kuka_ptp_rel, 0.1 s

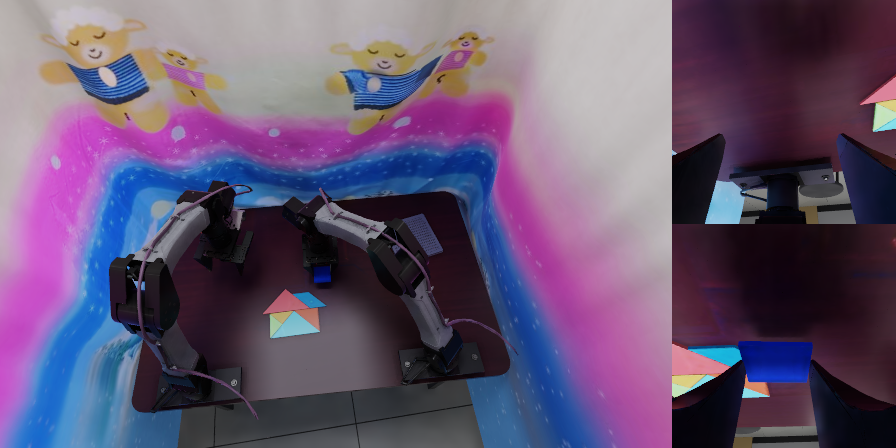R joints 43 125 102 -67 0 45, 271 -23 56, -1 -1 -100, -3 -100 1, 47. L joints -15 104 84 -71 0 0, 283 237 114, -2 1 -100, -25 -97 0, 84. Camera -162 -41 1000, 53 -3 -85, -10 -100 -2

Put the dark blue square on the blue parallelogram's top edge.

R: PTP_REL {A1 1.12, A2 2.95, A3 4.76, A4 -2.09, A5 0.13, A6 0.74}
R: GRIP(43.2)
L: GRIP(85.1)
